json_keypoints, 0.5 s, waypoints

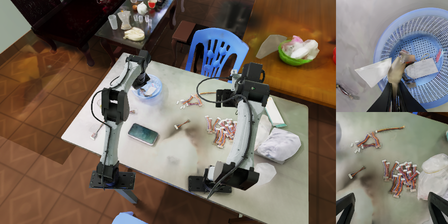R 273 -275 311, 49 -1 -87, -1 -100 1, 97. L 498 154 101, 22 16 -96, 66 -75 3, 9. Camera -187 -35 956, 52 2 -85, 5 -100 1
{"right": {"points": [214.5, -274.0, 416.1, 273.7, -216.8, 311.0, 272.7, -333.8, 311.9]}, "left": {"points": [471.0, 135.8, 216.1, 507.6, 143.4, 101.1, 488.1, 165.5, 100.1]}}

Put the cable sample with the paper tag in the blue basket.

{"right": {"points": [214.4, -274.0, 416.1, 273.6, -216.2, 311.0, 272.7, -334.3, 311.9]}, "left": {"points": [501.8, 89.6, 191.9, 544.1, 87.8, 78.9, 534.4, 109.7, 77.5]}}
